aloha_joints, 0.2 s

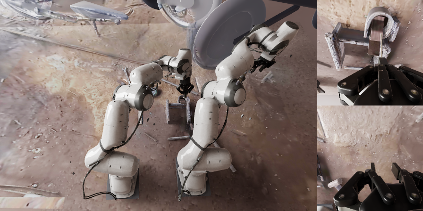R joints -1 49 -65 -66 43 91 123, 564 -669 344, 0 1 -100, -3 -100 -1, 46. L joints -12 53 -33 -72 5 99 132, 493 -216 148, -48 -8 -88, 13 -99 2, 3. Camera -164 11 1269, 46 -2 -89, -4 -100 1
[-0.217, 0.931, -0.571, -1.257, 0.082, 1.736, 2.303, 0.03, -0.024, 0.862, -1.132, -1.154, 0.758, 1.595, 2.147, 0.51]

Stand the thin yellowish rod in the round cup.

[-0.247, 0.950, -0.558, -1.223, 0.128, 1.715, 2.330, 0.00, -0.018, 0.860, -1.135, -1.161, 0.756, 1.598, 2.146, 0.51]
